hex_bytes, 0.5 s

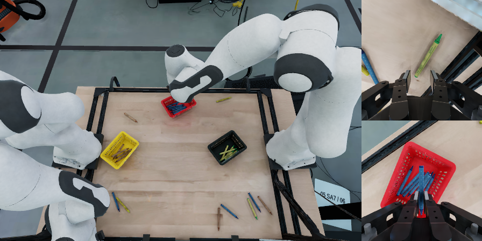R -14 906 558, 3 100 -1, 83 -3 -55, 7. L -381 986 46, -16 93 34, -90 0 -43, 34. Camera 1016, -1 90 44, 100 1 0

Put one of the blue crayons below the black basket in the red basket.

8067ED9F68227F6842C148017F98238008008009A7
